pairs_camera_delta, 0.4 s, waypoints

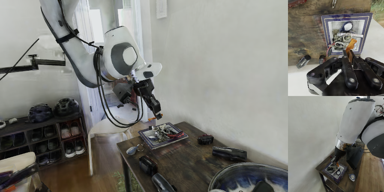R 54 76 670, 42 82 40, -32 -28 91, 11. Camera 404, -7 -95 -32

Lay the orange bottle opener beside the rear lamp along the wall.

position x=+77 y=-1 z=+29 rotation rx=-0.1 ry=+0.9 rz=+1.6 grip=-10
